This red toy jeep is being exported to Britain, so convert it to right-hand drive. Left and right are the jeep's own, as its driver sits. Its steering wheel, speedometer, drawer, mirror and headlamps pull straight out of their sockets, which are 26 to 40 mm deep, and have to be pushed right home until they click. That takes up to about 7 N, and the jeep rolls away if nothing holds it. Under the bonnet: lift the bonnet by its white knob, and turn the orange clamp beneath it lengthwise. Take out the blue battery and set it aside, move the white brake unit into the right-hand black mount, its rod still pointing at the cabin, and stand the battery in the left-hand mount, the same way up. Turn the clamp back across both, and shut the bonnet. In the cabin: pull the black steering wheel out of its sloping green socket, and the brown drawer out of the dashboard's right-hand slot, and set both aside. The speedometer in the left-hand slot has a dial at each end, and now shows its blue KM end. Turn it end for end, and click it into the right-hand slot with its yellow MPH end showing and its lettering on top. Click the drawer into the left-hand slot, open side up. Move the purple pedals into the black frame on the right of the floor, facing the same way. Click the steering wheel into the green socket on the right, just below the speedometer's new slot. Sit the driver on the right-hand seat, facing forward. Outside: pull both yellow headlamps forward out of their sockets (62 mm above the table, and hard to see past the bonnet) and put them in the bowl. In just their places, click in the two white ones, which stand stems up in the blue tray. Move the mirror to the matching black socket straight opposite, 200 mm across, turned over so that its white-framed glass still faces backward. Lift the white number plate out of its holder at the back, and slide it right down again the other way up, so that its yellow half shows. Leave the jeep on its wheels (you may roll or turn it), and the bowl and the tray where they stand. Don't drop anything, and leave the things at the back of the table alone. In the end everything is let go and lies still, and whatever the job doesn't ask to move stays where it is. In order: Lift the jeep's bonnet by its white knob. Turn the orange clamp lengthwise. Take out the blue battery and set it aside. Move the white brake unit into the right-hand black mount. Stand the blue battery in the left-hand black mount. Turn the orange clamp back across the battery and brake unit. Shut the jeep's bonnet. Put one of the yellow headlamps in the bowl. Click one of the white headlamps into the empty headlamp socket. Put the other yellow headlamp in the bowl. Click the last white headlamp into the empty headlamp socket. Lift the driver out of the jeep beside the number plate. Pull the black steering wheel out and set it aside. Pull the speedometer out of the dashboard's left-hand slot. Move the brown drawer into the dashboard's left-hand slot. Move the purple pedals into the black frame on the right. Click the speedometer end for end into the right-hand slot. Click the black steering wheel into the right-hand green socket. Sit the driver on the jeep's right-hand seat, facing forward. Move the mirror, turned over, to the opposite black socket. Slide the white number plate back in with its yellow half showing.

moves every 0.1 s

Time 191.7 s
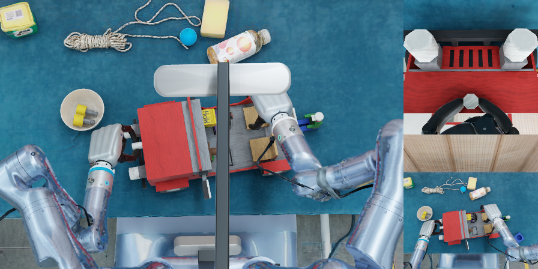C576 R530793337436576488475494597073e590704293 L462806317578562513484500599016e421727289

R525492500502498495500
R526495501501498495492
R531496500501497495492
R539496501502498494500
R527498500501498495500
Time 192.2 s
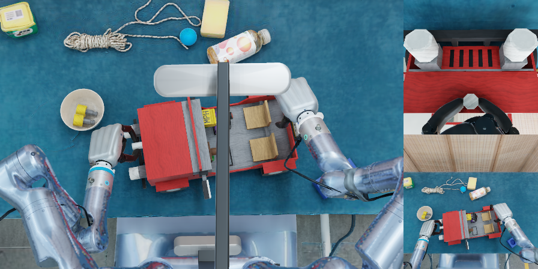C576 R547790337444582488470494595068e599696286 L462806317578562513484500599016e421727289

R527501501501498495492
R532503501501497495491
R540504501501498493500
R527503500501498495500
R525506501501498495492
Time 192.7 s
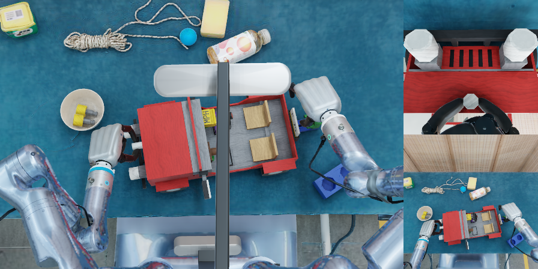C576 R560791338451587487466495594059e604693280 L462806317578562513484500599016e421727289

R530511502500497494491
R537513502500498494500
R525509501500498495500
R521515501500498495500
R522521504501497495500
